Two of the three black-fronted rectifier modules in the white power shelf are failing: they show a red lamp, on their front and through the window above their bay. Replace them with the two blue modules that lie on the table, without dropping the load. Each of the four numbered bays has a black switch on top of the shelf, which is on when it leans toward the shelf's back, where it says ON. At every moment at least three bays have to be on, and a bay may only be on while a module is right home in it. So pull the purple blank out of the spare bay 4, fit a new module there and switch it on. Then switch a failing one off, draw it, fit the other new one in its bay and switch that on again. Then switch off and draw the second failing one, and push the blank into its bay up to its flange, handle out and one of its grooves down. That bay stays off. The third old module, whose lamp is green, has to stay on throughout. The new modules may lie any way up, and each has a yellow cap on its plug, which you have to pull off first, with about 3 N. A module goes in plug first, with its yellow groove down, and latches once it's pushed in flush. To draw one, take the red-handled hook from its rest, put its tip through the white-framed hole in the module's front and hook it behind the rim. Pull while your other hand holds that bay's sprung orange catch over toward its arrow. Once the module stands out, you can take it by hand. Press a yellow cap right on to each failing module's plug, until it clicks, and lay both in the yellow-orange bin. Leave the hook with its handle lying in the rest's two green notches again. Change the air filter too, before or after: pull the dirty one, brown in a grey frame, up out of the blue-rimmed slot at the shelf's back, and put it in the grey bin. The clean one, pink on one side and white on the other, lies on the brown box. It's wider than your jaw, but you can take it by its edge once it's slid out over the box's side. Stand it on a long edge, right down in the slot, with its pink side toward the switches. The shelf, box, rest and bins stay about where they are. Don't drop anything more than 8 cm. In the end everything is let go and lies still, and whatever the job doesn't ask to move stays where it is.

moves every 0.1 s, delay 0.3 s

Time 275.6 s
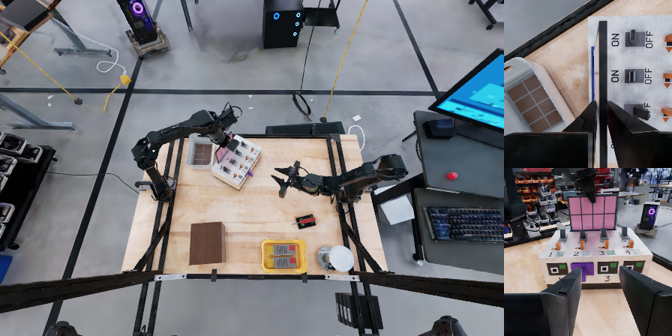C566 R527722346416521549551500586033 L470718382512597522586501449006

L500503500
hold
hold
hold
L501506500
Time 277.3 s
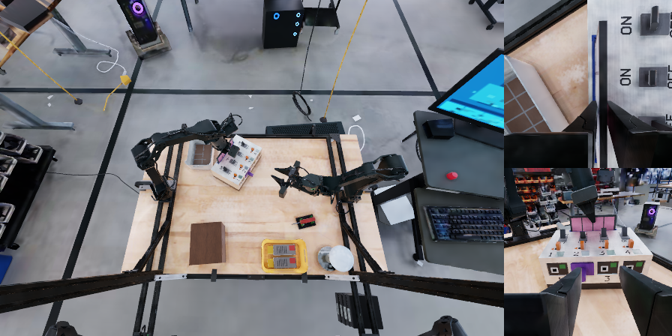C566 R527722346416521549551500586033 L470733382513597522586501449006

L500509499
L499507499
L499504500
L499502500500500500521
L499501500500500500521
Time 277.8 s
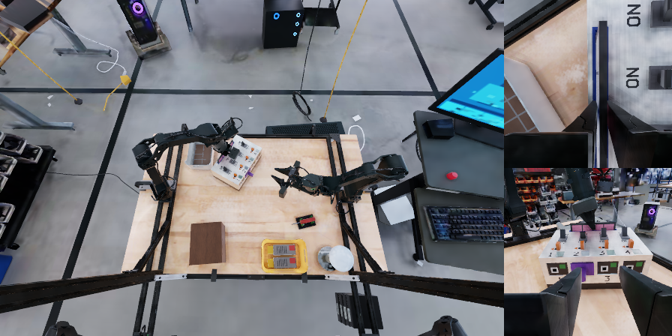C566 R527722346416521549551500586033 L470737382513597522586501449006

L499501499500500500517
hold
hold
hold
hold
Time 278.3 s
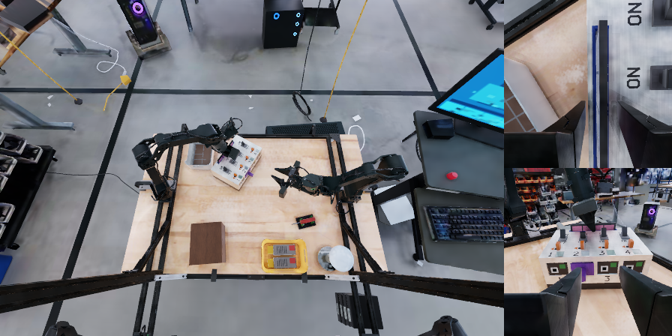C566 R527722346416521549551500586033 L470738382513597522586500449026

L500482500
L500465499
L501454500
L500454501
L501473500
L500490500
hold
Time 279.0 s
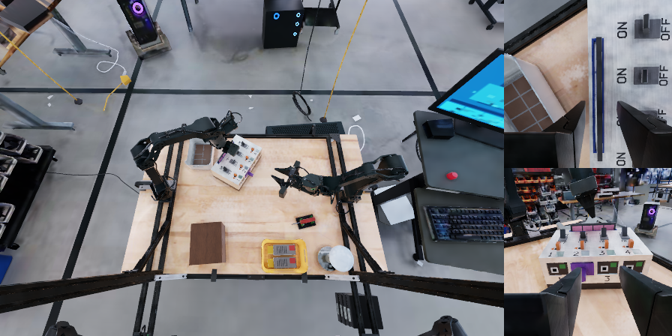C566 R527722346416521549551500586033 L470725382513597522586501448026

hold
hold
hold
hold
hold
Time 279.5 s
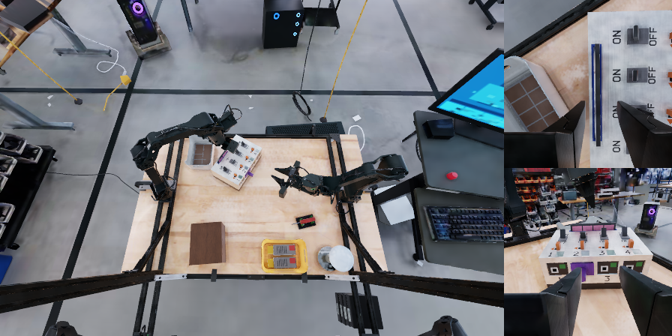C566 R527722346416521549551500586033 L469721382513597522586500448026

hold
hold
hold
hold
hold
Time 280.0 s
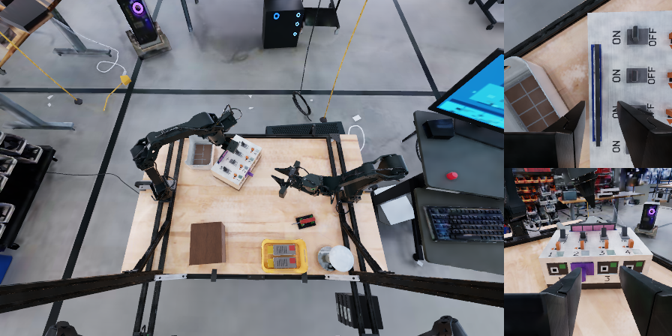C566 R527722346416521549551500586033 L470721382513597522586500448026

hold
hold
hold
hold
hold
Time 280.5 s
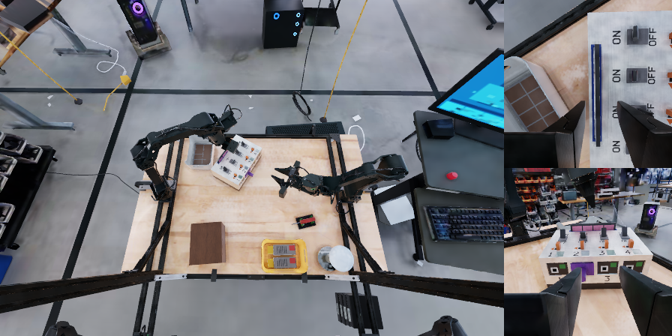C566 R527722346416521549551500586033 L470721382513597522586500448026

done
